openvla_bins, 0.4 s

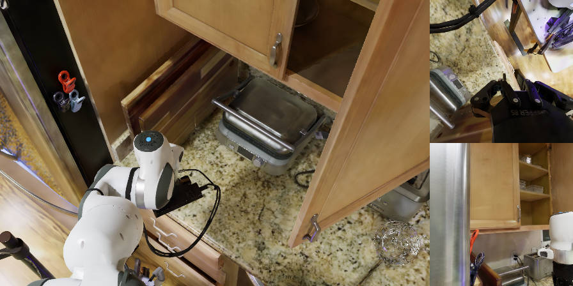R -125 171 1373, 8 52 85, -91 39 -15, 34. Camera 1480, 0 -53 -85

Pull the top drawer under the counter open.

107 139 159 125 126 110 93
